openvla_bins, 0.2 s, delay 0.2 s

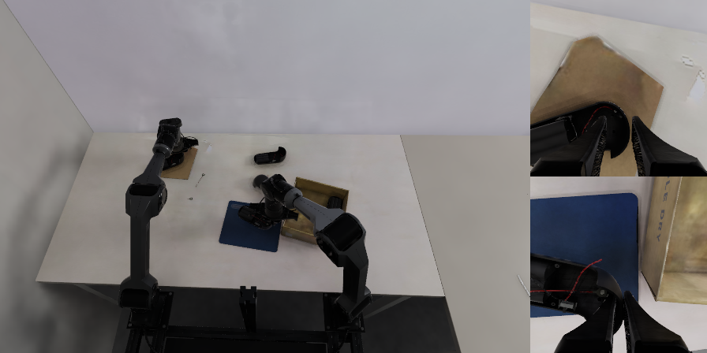R 28 155 1050, -1 56 83, 97 21 -13, 6. L -347 -110 1225, -11 15 98, 98 -15 13, 23. Camera 1053, 2 -54 -84

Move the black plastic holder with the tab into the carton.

128 125 123 130 127 130 0 128 128 128 128 128 128 59
